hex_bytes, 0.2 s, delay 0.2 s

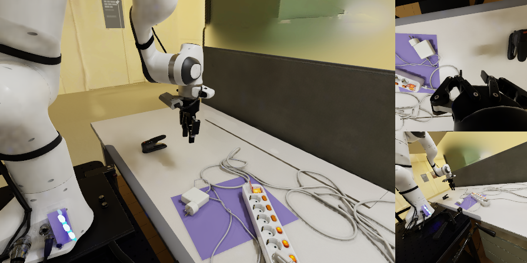R -37 408 815, -6 100 -5, -42 2 91, 60. Camera 542, 0 42 91, 100 0 0

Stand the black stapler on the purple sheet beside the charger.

8D7A6786180686A7741E8
